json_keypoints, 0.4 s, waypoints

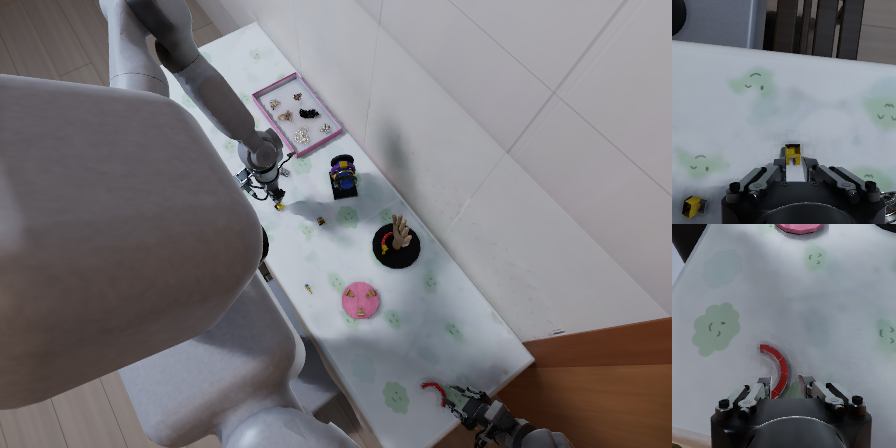R 325 -378 42, -11 49 -87, 97 24 1, 29. L 235 351 48, 0 1 -100, -12 99 1, 17. Camera 107 -174 1105, 21 31 -93, 83 -56 0
{"right": {"points": [338.3, -436.0, 146.4, 300.8, -383.6, 42.2, 348.6, -371.6, 42.7]}, "left": {"points": [234.3, 350.7, 167.6, 232.4, 369.6, 47.7, 236.8, 333.1, 47.5]}}

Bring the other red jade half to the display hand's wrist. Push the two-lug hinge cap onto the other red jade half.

{"right": {"points": [339.1, -434.6, 145.5, 301.9, -381.9, 41.4, 349.6, -369.9, 42.1]}, "left": {"points": [234.2, 350.7, 167.0, 232.4, 369.4, 47.1, 236.7, 333.2, 46.9]}}
